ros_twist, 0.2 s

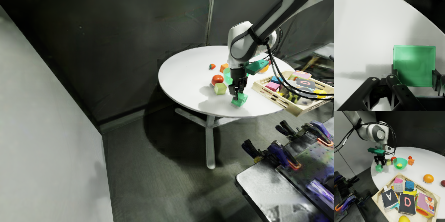R 500 -30 53, -31 -5 -95, -23 97 2, 48. Camera 130 531 549, 66 -24 -71, -42 -90 -8

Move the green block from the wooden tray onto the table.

twist: {linear: {x: 0.004, y: 0.001, z: -0.003}, angular: {x: 0.00, y: -0.04, z: -0.01}}
gripper: {position: 0.009}
